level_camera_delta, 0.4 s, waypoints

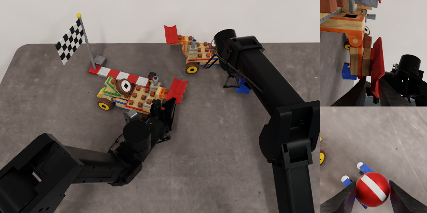R 298 610 560, 56 73 38, 59 -3 -81, 40. L 40 575 421, 51 2 86, -6 -100 6, 13. Camera 714, 0 81 58, 100 0 0

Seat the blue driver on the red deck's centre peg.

R458407451497469504487 L492498488501500499521
